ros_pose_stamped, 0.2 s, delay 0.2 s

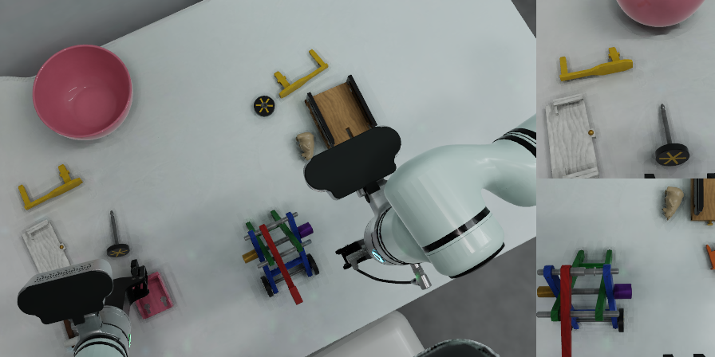R 207 -121 155, 8 0 -100, -2 -100 -1, 17. L 339 184 52, 52 -12 -84, -23 -97 0, 44. Camera 171 35 949, 21 -11 -97, -47 -88 0
right_pose: {position: {x: 0.2075, y: -0.1212, z: 0.1546}, orientation: {x: -0.999, y: 0.012, z: -0.042, w: 0.002}}
right_gripper: {position: 0.0174}
left_pose: {position: {x: 0.3392, y: 0.1840, z: 0.0515}, orientation: {x: 0.953, y: -0.113, z: 0.279, w: 0.032}}
left_gripper: {position: 0.0441}

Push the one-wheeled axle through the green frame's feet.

right_pose: {position: {x: 0.2078, y: -0.1212, z: 0.1546}, orientation: {x: -0.999, y: 0.011, z: -0.043, w: 0.003}}
right_gripper: {position: 0.0173}
left_pose: {position: {x: 0.3454, y: 0.1812, z: 0.0497}, orientation: {x: 0.954, y: -0.109, z: 0.277, w: 0.033}}
left_gripper: {position: 0.0451}
